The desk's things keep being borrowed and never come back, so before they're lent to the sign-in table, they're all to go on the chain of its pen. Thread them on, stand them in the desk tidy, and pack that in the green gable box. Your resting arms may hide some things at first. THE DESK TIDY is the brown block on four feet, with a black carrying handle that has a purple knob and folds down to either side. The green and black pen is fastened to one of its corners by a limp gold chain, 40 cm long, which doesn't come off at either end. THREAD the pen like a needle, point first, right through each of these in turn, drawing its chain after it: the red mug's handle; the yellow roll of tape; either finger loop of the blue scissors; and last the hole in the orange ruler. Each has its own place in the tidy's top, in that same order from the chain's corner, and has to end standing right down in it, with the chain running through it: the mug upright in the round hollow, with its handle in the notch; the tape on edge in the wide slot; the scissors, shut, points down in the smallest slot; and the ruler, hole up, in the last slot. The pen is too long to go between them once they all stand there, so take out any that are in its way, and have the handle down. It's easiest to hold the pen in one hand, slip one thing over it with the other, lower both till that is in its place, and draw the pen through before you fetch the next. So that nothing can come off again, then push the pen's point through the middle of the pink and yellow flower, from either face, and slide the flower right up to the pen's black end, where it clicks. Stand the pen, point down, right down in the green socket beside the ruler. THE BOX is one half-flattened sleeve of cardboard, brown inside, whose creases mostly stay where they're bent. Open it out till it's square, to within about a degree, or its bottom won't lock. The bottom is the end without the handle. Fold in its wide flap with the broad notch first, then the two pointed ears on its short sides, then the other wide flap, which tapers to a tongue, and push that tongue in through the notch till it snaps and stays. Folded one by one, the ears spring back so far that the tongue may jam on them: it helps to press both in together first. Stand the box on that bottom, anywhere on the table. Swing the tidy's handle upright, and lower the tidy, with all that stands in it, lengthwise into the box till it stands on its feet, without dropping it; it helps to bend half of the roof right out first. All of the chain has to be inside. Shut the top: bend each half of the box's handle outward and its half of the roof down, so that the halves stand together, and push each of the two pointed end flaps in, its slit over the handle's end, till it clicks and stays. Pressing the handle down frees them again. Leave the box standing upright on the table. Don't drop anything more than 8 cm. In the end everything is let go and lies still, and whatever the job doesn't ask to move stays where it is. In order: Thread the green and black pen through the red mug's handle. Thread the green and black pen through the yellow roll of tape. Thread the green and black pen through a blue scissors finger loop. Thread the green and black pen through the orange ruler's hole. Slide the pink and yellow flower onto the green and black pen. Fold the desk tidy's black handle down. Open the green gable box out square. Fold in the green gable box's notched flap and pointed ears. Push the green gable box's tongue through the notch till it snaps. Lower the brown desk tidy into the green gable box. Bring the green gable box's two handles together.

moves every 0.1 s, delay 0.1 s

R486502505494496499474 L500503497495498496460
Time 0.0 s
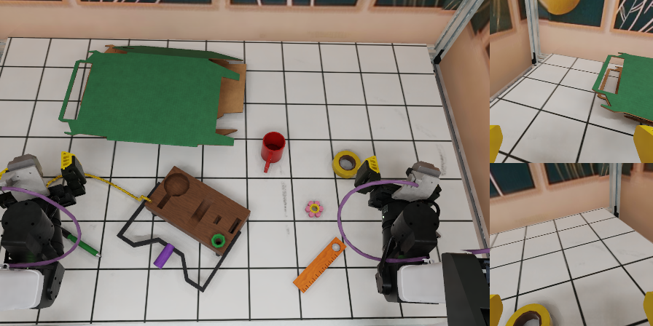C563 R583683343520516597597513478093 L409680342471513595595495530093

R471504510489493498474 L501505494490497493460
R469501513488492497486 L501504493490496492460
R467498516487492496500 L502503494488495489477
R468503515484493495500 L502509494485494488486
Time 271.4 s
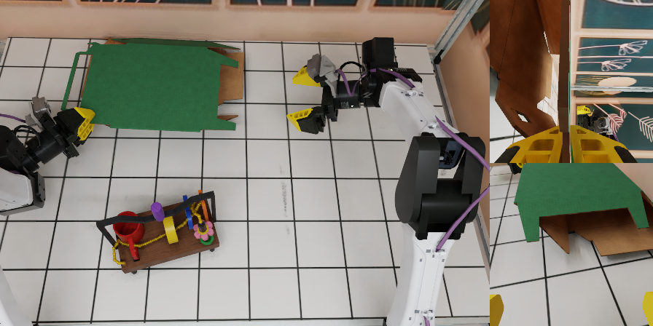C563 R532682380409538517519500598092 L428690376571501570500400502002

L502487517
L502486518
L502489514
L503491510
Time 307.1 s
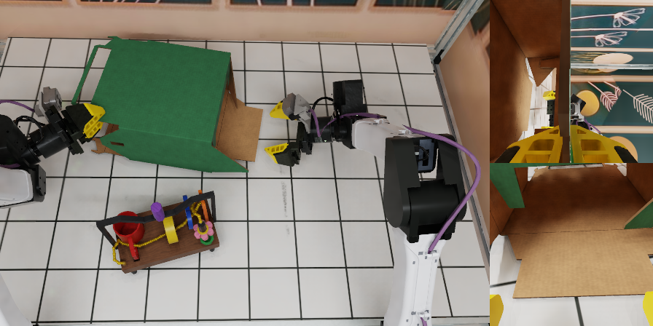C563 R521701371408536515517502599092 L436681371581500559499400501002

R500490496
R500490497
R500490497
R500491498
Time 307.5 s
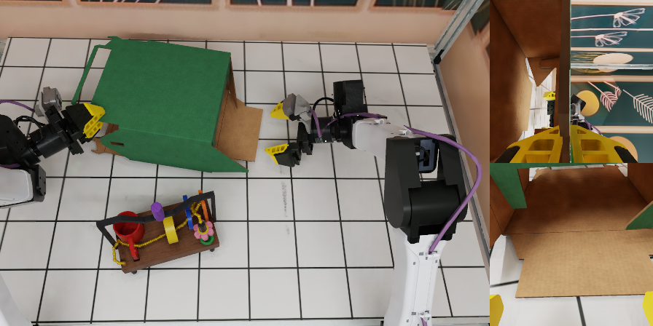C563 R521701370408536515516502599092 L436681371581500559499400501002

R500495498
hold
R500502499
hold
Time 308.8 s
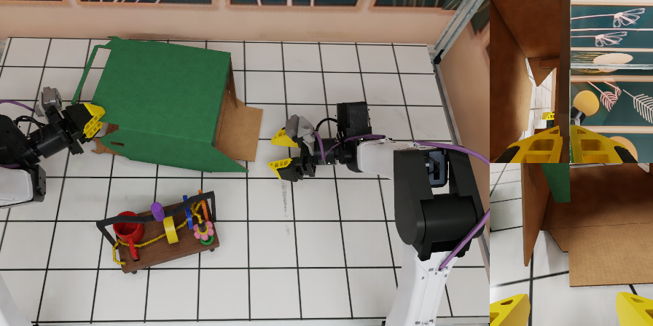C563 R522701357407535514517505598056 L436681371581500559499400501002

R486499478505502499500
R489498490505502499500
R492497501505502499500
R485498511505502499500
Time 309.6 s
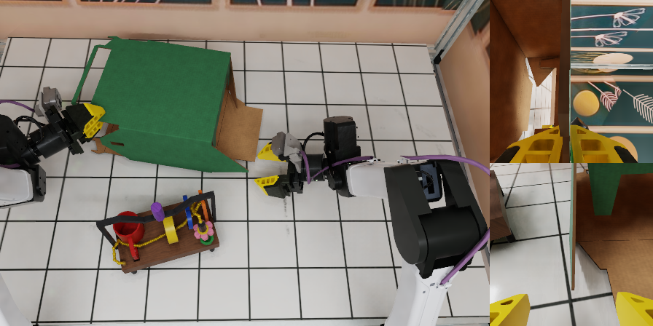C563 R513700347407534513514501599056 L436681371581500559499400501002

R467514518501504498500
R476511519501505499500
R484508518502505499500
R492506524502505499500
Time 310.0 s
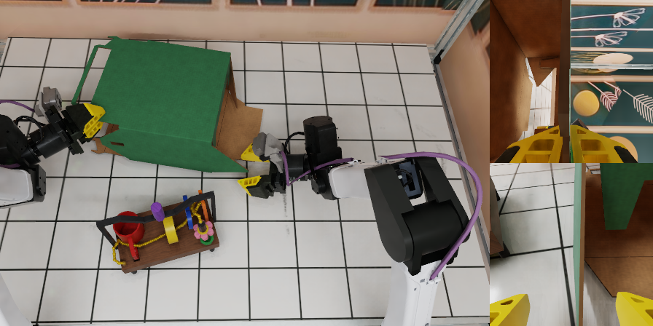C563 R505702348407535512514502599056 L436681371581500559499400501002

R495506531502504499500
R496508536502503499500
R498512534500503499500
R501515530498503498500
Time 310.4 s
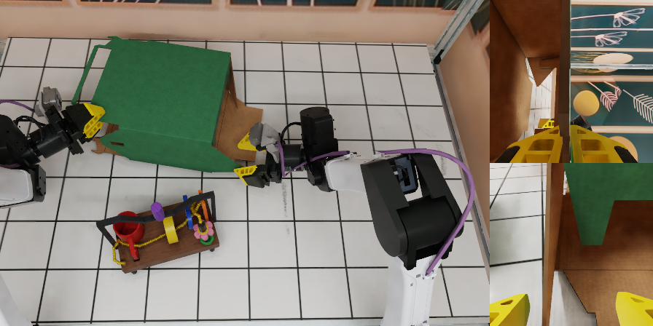C563 R503700353407534514515499599056 L436681371581500559499400501002

R503517529497502498500
R498515528498502498500
R493513527
R488513524
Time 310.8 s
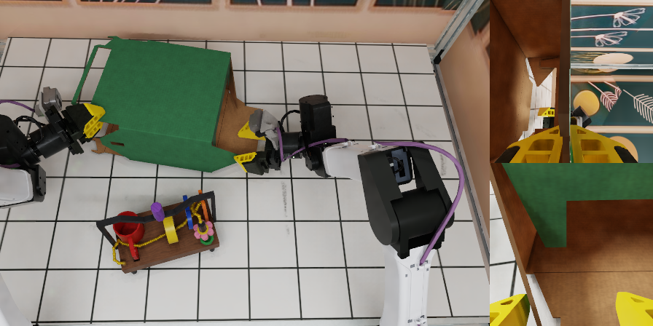C563 R503701362407534515516500599056 L436681371581500559499400501002

R485512523
R481512520
R480512517498502498500
R476513515497502498500
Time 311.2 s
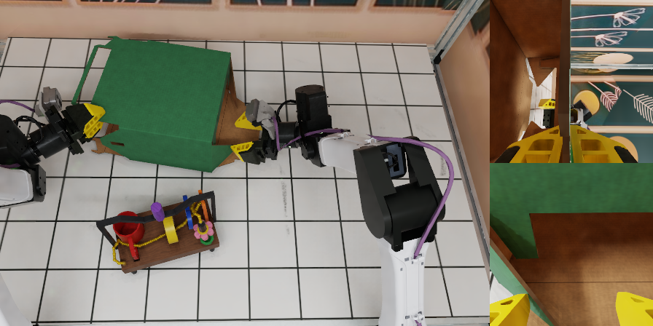C563 R501701368407533516516498599056 L436681371581500559499400501002

R473514514497502498500
R479515511497502498500
R485515508497503498500
R502514504497503498500
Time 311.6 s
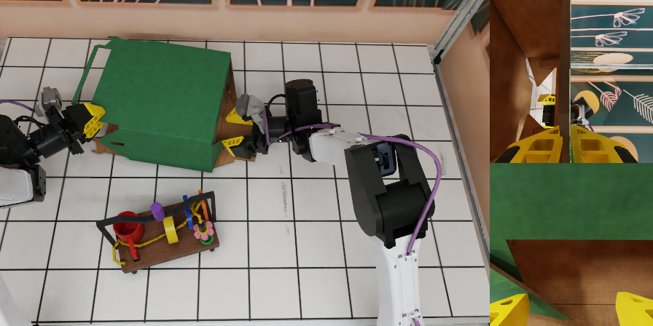C563 R497700370407533515515498599056 L436681371581500559499400501002

R514513502497503498500
R525512501497503498500
R533510498497502498500
R538502502499501497500
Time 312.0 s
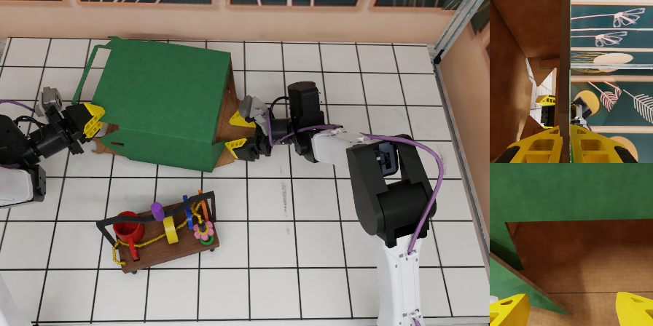C563 R500703370408535515517501599056 L436681371581500559499400501002

R536493505501500496500
R530487506502499495500
R523485507503498495500
R518485509503497496500
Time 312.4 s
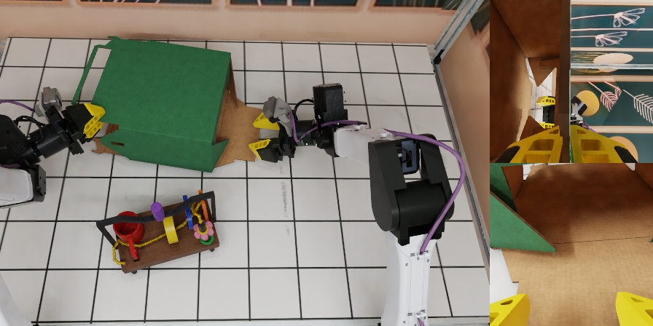C563 R513704370410539516519504598056 L436681371581500559499400501002

R510487507503497497500
R509489506502498497500
R508492505501498498500
R508492506502499498500
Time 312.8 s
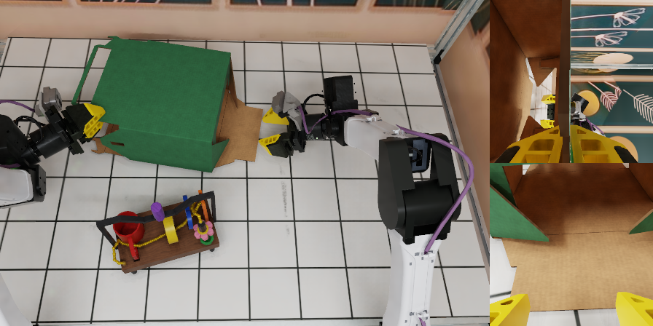C563 R518702371411542515518503598056 L436681371581500559499400501002

R509491508502499498500
R508492507
R507492508502499498500
R507494507
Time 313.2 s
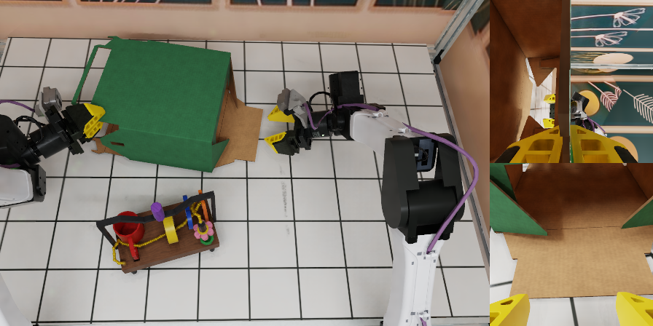C563 R521700372411544515517502598056 L436681371581500559499400501002

R505496506
R503497506
R500497506
R499497506
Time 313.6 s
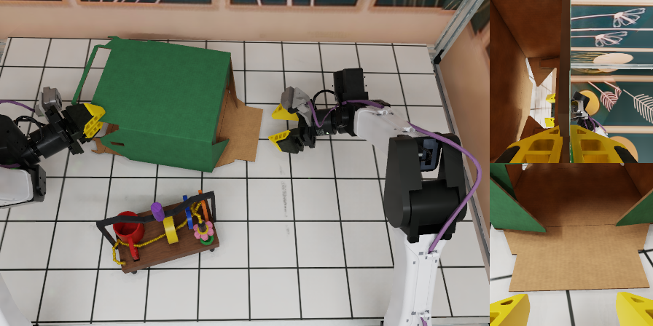C563 R523700373412544514517502599056 L436681371581500559499400501002

R499497506
R499497506
R499499505
R499502502
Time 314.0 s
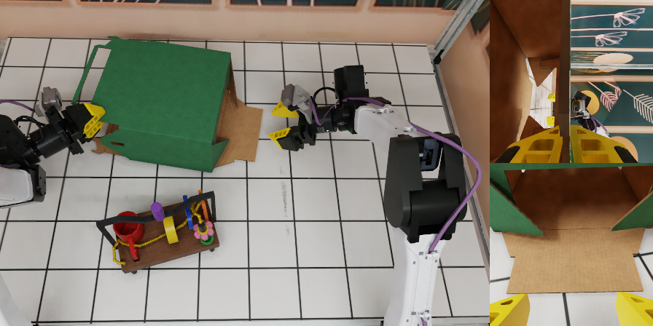C563 R523698374412544515517500599056 L436681371581500559499400501002

R499505500
R500505500
R500505500
R499505500
R500506499
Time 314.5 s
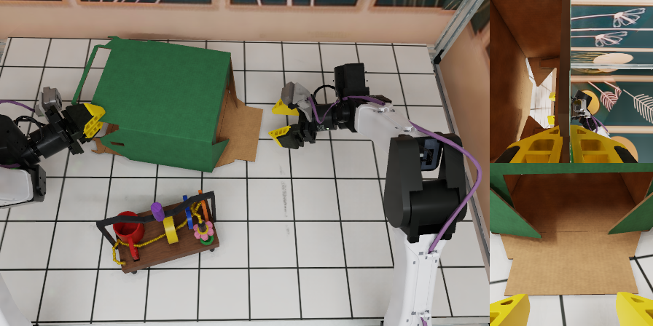C563 R523697374412544515517499599056 L436681371581500559499400501002

R500506499
R500505499
R500503500
hold
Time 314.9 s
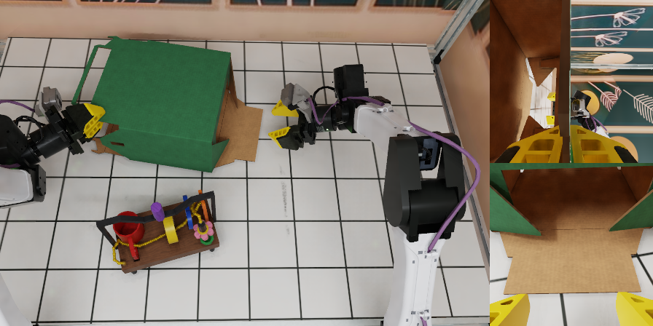C563 R523698374412544515517500599056 L436681371581500559499400501002

hold
hold
hold
R500500500500500499536 L505492499501500505499
R500500500500501499536 L509485498502500510499
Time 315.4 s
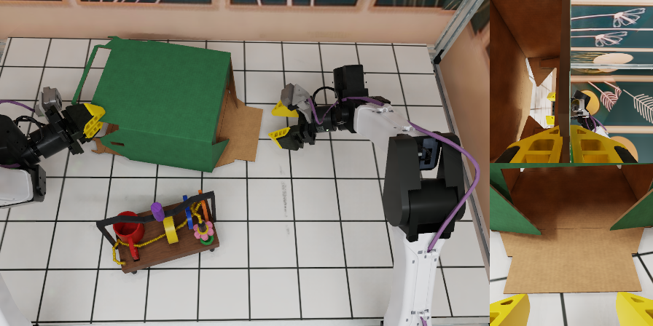C563 R523699374412544515517500599065 L436681371581500559500400501002

R500500500500501499519 L514478497502500514499
L517473496503500517499
L518473496504501518499
L517470497506501519499
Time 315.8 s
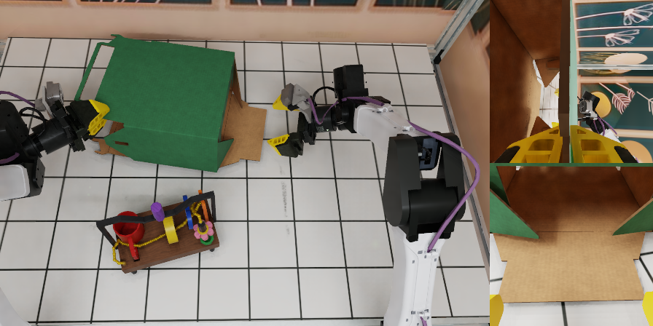C563 R523699374412544515517500599092 L439679370580509559509400504002

L516468499507501518499
L516467499508501517499
L516465500510501515499
L515463500510501514499
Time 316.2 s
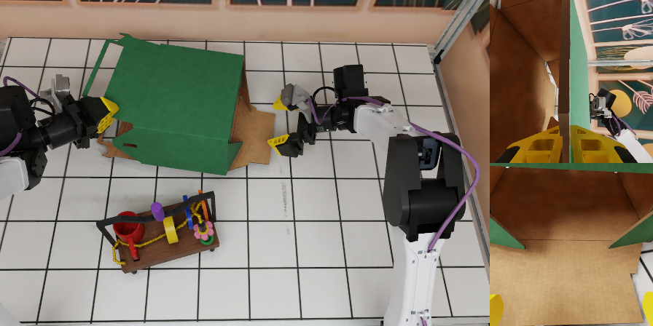C563 R523699374412545515517500599092 L445675369578523558525403505002

L510465502511501511499
L505468503511501507499
L494477505510501499499
R499497501 L487484507509501491499
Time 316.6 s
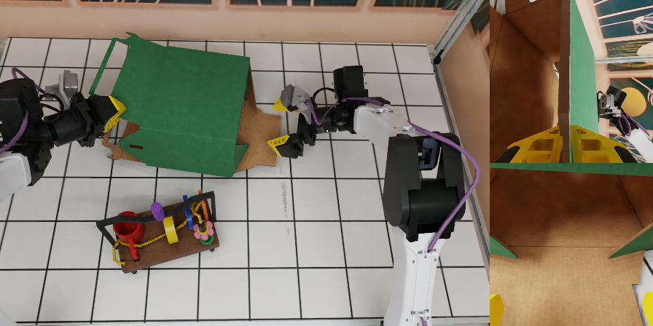C563 R523700374412546515517501598092 L448673368576531558534406505002

R502504500501499496500 L481492508508501486499
R505512500500499492500 L479498508508501482499
R505515500500499492500 L477501508507500482499
R504515500500498494500 L478502508506498484499
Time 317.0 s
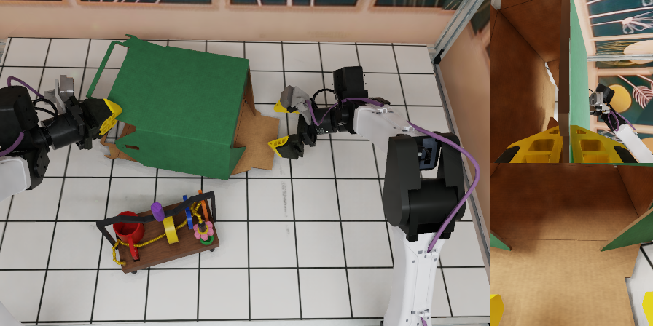C563 R524701374414548515518501598092 L446676368581520556522403504002

R502513501501498496500 L480500508505497486499
R501513502501498497500 L481500507503496489499
R500515502 L482499507503496491499
R500516502 L483500507502495493499
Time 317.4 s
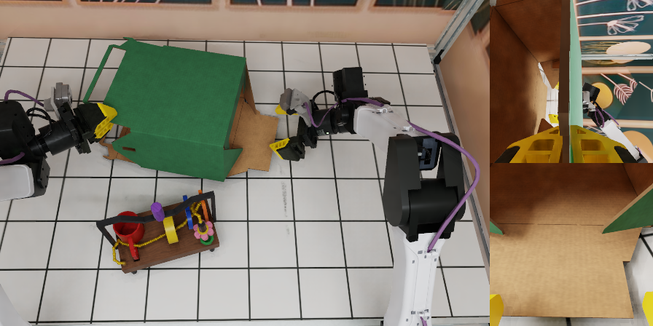C563 R525703374416551516518500598092 L443679368583510555510401502002

R500515501 L485498506502495495499
R499515501 L485499505502495496499
R499515502 L484501506501495495499
R499517502 L483503506501495495499
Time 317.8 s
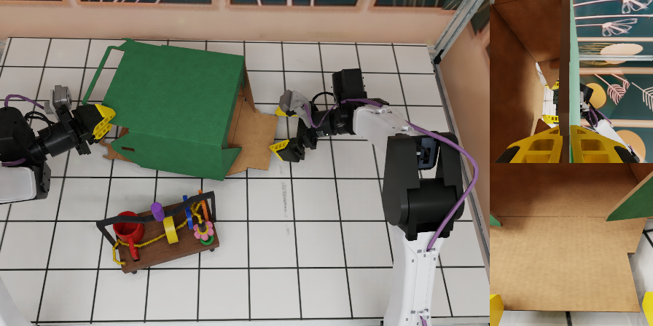C563 R525704373416552515519501598092 L442680369584505555504400502002

R499518502 L483504506501495495499
R499515502 L484502506500495496499
R499512503 L484500506499495497499
R499511503 L485499506499495498499
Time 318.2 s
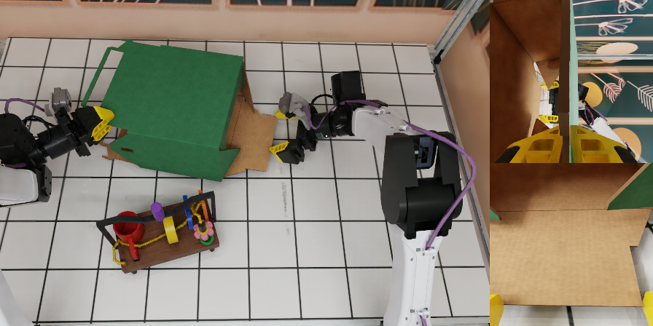C563 R525706373416552515519502598092 L441682369584501554501400500002

R499510503 L486499506499495498499
R499511503 L486499506499495498499
R499509503 L486499506499495498499
R499503503 L488500506499495499499
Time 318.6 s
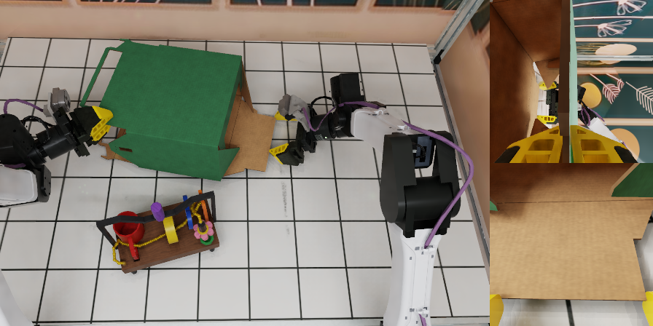C563 R525709373416553514518502598092 L440681369584501555500400501002

R499498503 L491500506500496499499
R498496503 L494500505500496500499
R499496502 L499499504
R499497501 L501498503
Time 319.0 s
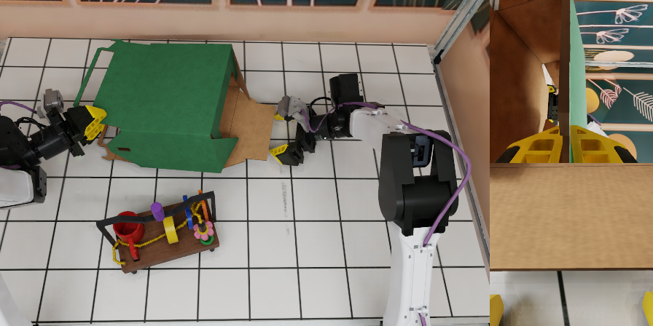C563 R525709374416553514517500599092 L437682370582501558499400503002

L502498502
L503498501
L503498500
L503498500
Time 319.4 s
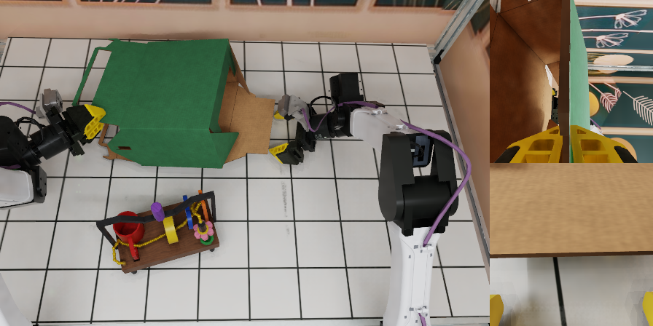C563 R525709374416553515517500599092 L437682370581501559499400503002

L502498500
L502498500
L501498500
L501498500
L501498500
L500498500
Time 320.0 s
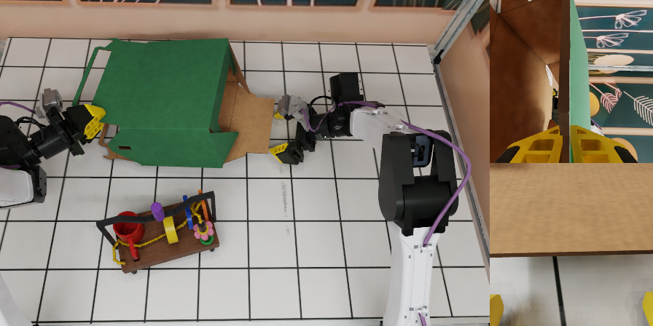C563 R525709374416553515517500599092 L437682371581501559499400503002

R495500497 L501498499
R491501496 L501498499
R488501495 L501498499
R487501495 L501498499
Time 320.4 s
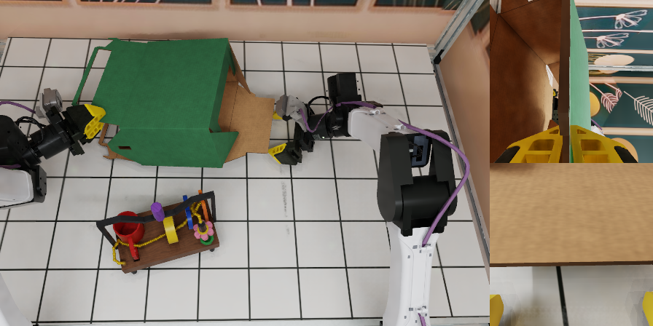C563 R523709374416553514516500599092 L437682371581501559499400503002

R493502496 L504498498
R499502497 L507499496
R502501498 L509499494
R503501499 L512499492
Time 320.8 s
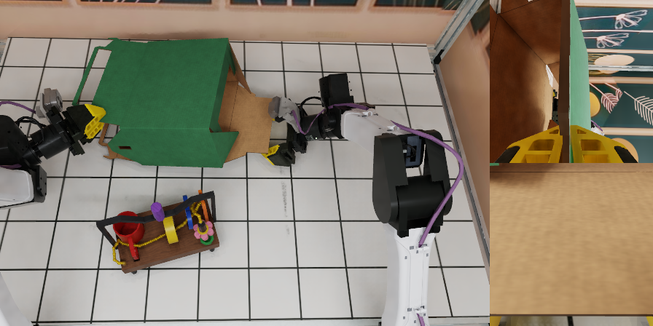C563 R520709373416552513514499599092 L437682371580501559500400502002

R501498498 L513499490
R498495497 L514499489
R496491498499502501500 L513499489
R494486500 L512500489
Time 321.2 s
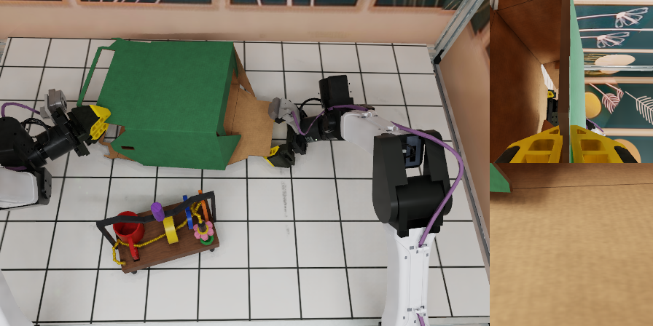C563 R520710372416553513516501599092 L439682370580501560500400501002

R493484500501501503500 L512500488
R492482500502500504500 L513500488499503499499
R491480500502500505500 L514500487499504499499
R491478500502500505500 L514500487499504499499
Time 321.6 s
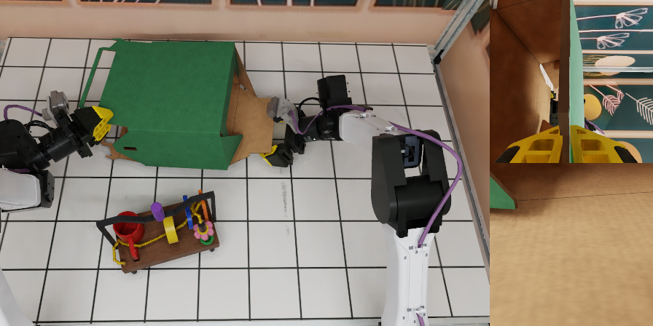C563 R519710373416552513517502599092 L441682370579501562500400501002

R492479499502500505500 L513500487499504499499
R493480498502500505500 L511500488499504499499
R495480498503499504500 L509499488498504499499
R495479499503499504500 L508500489498504499499
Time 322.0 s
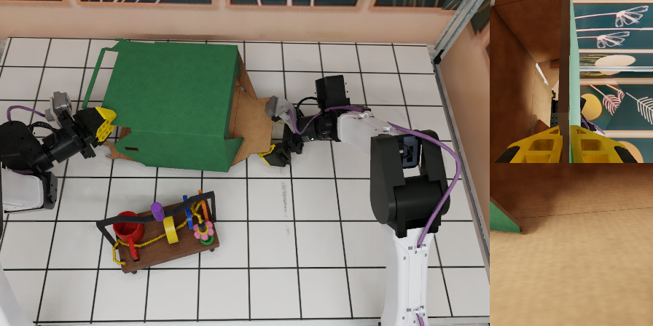C563 R518710373415552514517503598092 L442682369579501562500400500002

R496479499503499504500 L508500489498504499499
R496479499503499504500 L508500489498504499499
R496481499503499503500 L507500490498504499499
R497488500502499502500 L506500492499504499499
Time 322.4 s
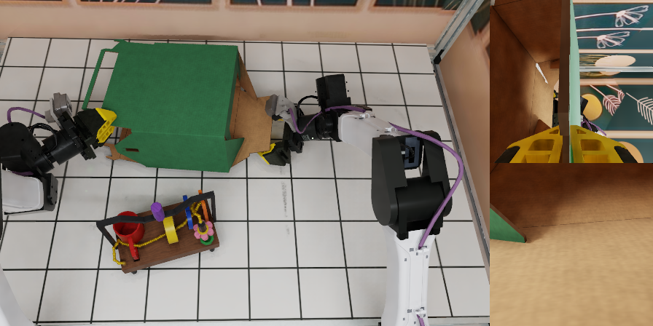C563 R517708373415550514517502598092 L442682369578501562501400501002

R498495499 L506500494499504499499
L506501495499504499499
L505501495499504499499
L505501495499504499499
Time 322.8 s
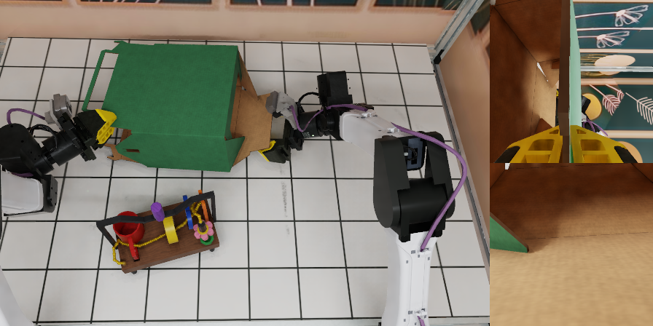C563 R517704373414548514516500599092 L442682368578501562500400501002

L505501496499504500499
R501502500 L505501496500503500499
R501502500 L504501497
R501502500 L503501498
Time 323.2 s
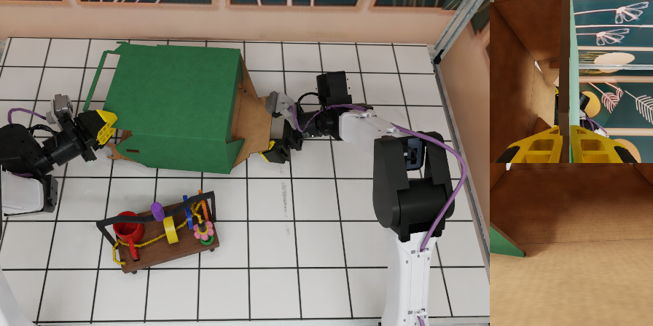C563 R516704373413548514516500599092 L443681367580500561500400501002

R501502500
R501502500
hold
R509503500
R518503499499500498500
R526504498499499497500 L502501499
